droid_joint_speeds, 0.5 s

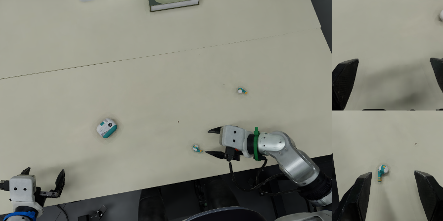R joints -2 -48 8 -38 21 40 48, 212 -82 63, 29 74 -60, 93 -37 -1, 47. L joints 21 47 37 -6 -28 27 -46, 228 355 68, 80 -18 -58, -27 -96 -7, 81. Camera 132 39 763, 26 -3 -96, -21 -98 -2

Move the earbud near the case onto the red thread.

[-0.03, 0.04, 0.10, -0.05, -0.04, 0.05, -0.07, 0.44, 0.00, 0.00, 0.00, 0.00, 0.00, 0.00, 0.00, 0.00]
